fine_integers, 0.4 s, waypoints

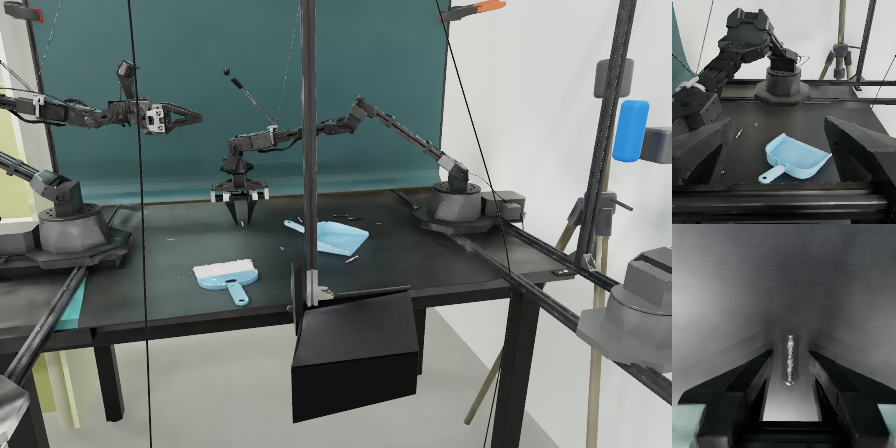R 158 88 13, -1 0 -100, 0 -100 0, 24. L 0 179 309, 1 -100 0, -100 -1 3, 65. Camera -1128 133 425, 92 -22 -32, -23 -97 0
15834,8770,1260,31388,36,-144,2368,27,17909,30854,12316,-11863,11982,6460

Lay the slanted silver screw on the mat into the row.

15583,6357,3715,31212,2145,-182,2692,25,17908,30866,12305,-11873,11977,6460
